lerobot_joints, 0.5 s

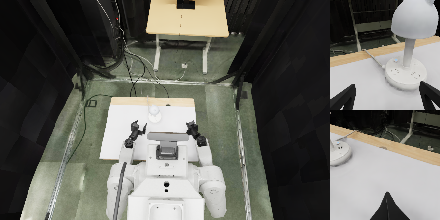R joints 23 -17 3 121 -7 -27 20, 472 -163 140, 81 45 -37, 48 -88 -1, 0. L joints -28 13 2 -117 9 9 18, 471 208 136, 92 -36 -18, -36 -93 0, 80. Camera -96 13 1485, 46 0 -89, 3 -100 1
{"right_j1.pos": 23.4, "right_j2.pos": -16.6, "right_j3.pos": 2.8, "right_j4.pos": 120.9, "right_j5.pos": -7.2, "right_j6.pos": -26.9, "right_j7.pos": 19.9, "right_grip.pos": 0, "left_j1.pos": -27.7, "left_j2.pos": 12.7, "left_j3.pos": 2.3, "left_j4.pos": -117.1, "left_j5.pos": 9.1, "left_j6.pos": 9.2, "left_j7.pos": 17.6, "left_grip.pos": 88}

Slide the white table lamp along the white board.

{"right_j1.pos": 9.8, "right_j2.pos": -25.9, "right_j3.pos": 13.2, "right_j4.pos": 111.1, "right_j5.pos": -7.2, "right_j6.pos": -26.0, "right_j7.pos": 35.8, "right_grip.pos": 0, "left_j1.pos": -21.2, "left_j2.pos": 18.1, "left_j3.pos": -0.3, "left_j4.pos": -106.3, "left_j5.pos": 14.5, "left_j6.pos": -2.5, "left_j7.pos": 31.4, "left_grip.pos": 88}
